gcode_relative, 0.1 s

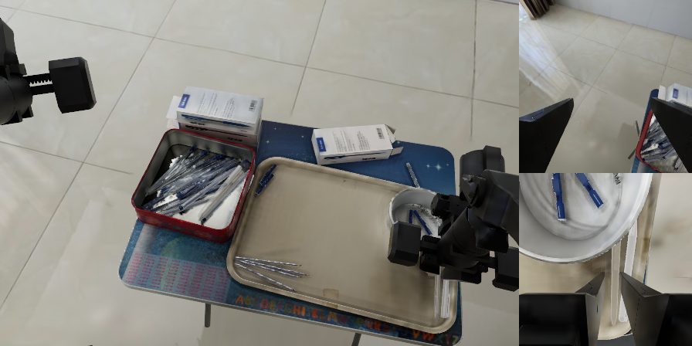R 278 -245 18, 0 1 -100, -8 -100 -1, 16. L 329 365 273, 68 31 -66, 39 -92 -2, 86. Camera -31 -9 719, 54 9 -84, 17 -98 0

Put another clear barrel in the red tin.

T1 G91 G1 X0.1 Y0.3 Z-1.9 A0.0 B0.0 C0.0 S17.3
